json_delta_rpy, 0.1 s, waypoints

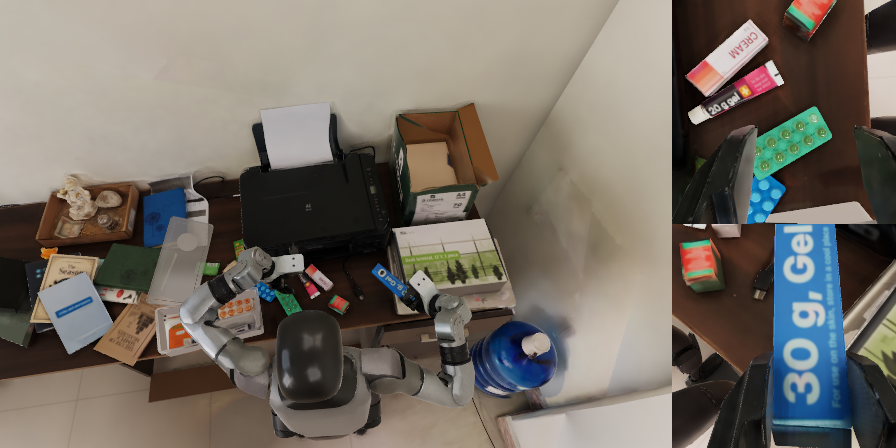R 212 -242 149, 52 48 -71, 68 -74 -1, 31. L 257 66 167, -1 -46 -89, -100 0 1, 47. Camera -158 -34 1131, 52 -3 -85, -6 -100 0

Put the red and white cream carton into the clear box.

{"right": {"position": {"x": 0.0, "y": 0.4, "z": -0.4}, "rotation": {"roll": 0.2, "pitch": 0.1, "yaw": 0.0}, "grip": 0.00}, "left": {"position": {"x": 28.3, "y": -58.2, "z": -41.0}, "rotation": {"roll": 4.8, "pitch": -2.0, "yaw": -19.0}}}
